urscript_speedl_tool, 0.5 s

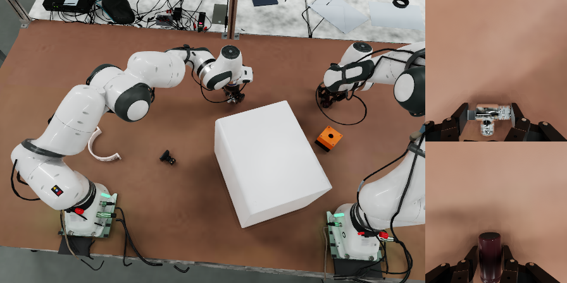R 563 1119 755, -1 100 0, 97 1 -23, 38. L 106 1118 775, 11 99 10, 71 -1 -70, 62. Camera 1134, 1 90 43, 100 -1 0

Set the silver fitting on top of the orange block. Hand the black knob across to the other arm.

speedl(in_tool([0.000, -0.001, 0.000, 0.01, 0.00, 0.00]), a=5) # right
rq_move(100) # right
speedl(in_tool([0.000, 0.000, -0.001, -0.01, 0.00, 0.00]), a=5) # left
rq_move(23) # left
